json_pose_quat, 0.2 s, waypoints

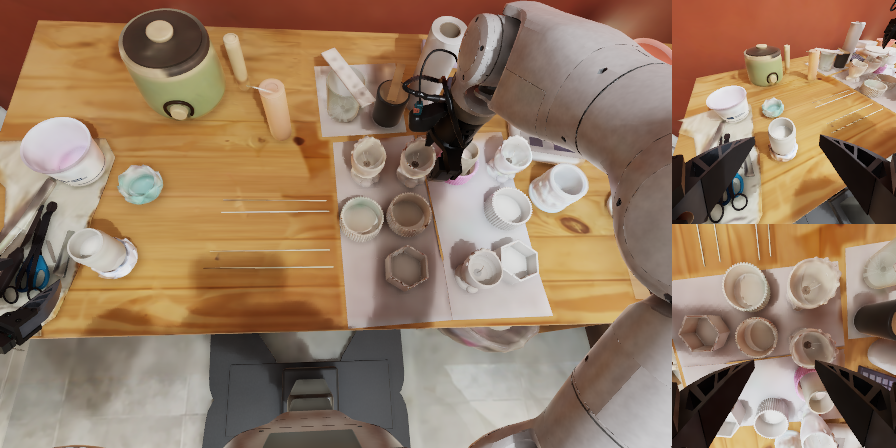R 481 -233 154, 0 6 -100, 100 -6 0, 73. L 257 405 192, 75 -32 -58, -41 -91 -2, 90. Camera 146 1 721, 34 -7 -94, -3 -100 7
{"right": {"position": [0.481, -0.233, 0.154], "rotation": [0.021, -0.726, -0.687, -0.019], "gripper": 0.073}, "left": {"position": [0.257, 0.405, 0.192], "rotation": [0.086, 0.869, -0.189, 0.450], "gripper": 0.090}}

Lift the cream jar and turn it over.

{"right": {"position": [0.516, -0.289, 0.144], "rotation": [0.012, -0.735, -0.678, -0.010], "gripper": 0.080}}
